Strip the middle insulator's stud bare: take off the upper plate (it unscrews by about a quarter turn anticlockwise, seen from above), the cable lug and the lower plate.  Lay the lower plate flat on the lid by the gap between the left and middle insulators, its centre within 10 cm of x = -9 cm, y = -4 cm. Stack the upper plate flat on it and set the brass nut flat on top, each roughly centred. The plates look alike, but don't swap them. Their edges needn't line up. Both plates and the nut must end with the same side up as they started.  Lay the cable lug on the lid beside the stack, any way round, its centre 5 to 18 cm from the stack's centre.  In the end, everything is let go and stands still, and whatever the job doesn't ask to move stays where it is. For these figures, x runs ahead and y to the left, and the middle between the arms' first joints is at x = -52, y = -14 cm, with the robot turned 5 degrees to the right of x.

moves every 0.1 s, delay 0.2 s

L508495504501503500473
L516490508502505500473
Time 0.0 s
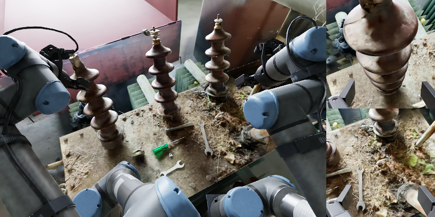C552 R580625367501587549600499500088 L410626368501588548600498502087

L531480518503510500474
L540475525504513500490
L551470535505517499500
L554470539506518498500
L555472546505519496500
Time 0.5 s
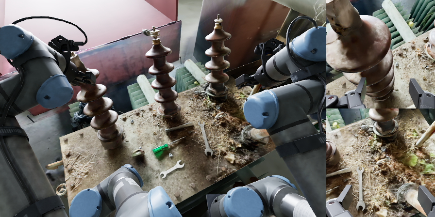C552 R580625367501587549600499500088 L422619374508586551599498489060

L553474549504518495500
L551478553503518494500
L550481555503518493500
L547485559503518492500
L545488561502517491500
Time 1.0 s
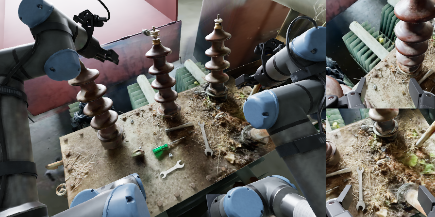C552 R580625367501587549600499500088 L446608394528581551592492462060

L542490563501516490500
L541492564501516490500
L540493564500516489500
L541493564500517490500
L538493559500515490500
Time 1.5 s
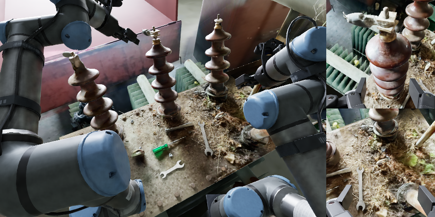C552 R580625367501587549600499500088 L467603421552574543577481439060

L535494555501514491500
L526496542500510493500
L520497532500509495500
L510499515500504498500
L505500507
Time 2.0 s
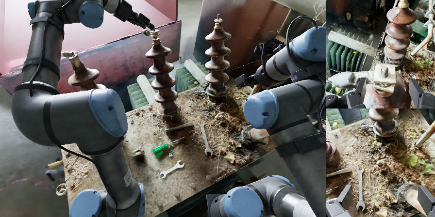C552 R580625367501587549600499500088 L482600445569566530559472425060

hold
hold
hold
hold
L505503502500500500487
L510506505500500500487
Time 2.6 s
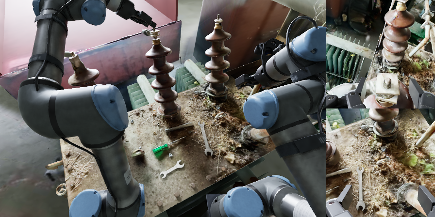C552 R580625367501587549600499500088 L484600447571565528557471423060

L514510506500500500487
L513513506
L510514503
L507513501
L504508500499500500460
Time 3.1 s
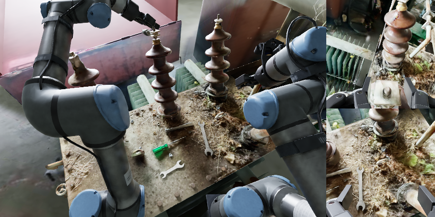C552 R580625367501587549600499500088 L489603449571565528557471423047

L502503499500500500460
L500500499500500500460
L500501500500500499464
L500501500499500499464
L500501499500500500464
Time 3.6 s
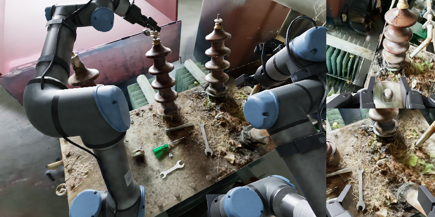C552 R580625367501587549600499500088 L490606449571565528557471423036

hold
hold
L499501500498495501490
L499501501498491502490
L498502502497484504490
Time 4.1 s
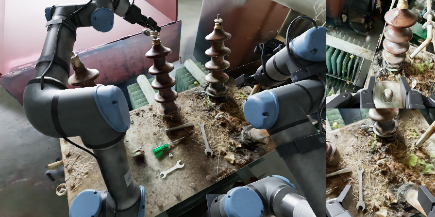C552 R580625367501587549600499500088 L490606449571565529557471423036

L497502502497480505490
L496502502496476506490
L496502502496475507490
L496502502496475507490
L496502501496475507490
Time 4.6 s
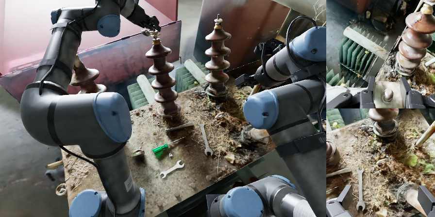C552 R580625367501587549600499500088 L489606450556571543578473443036

L496501501496475506490
L495501501496475507490
L496501500495475506490
L496502500496475507490
L496501500496475506490
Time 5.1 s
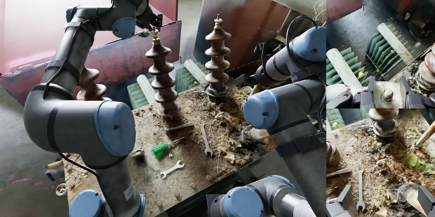C552 R580625367501587549600499500088 L487606451528578556596481479036

L496501499496476507490
L496501499495476506490
L496501499496477506490
L497501499497481505490
L498501499498485504490
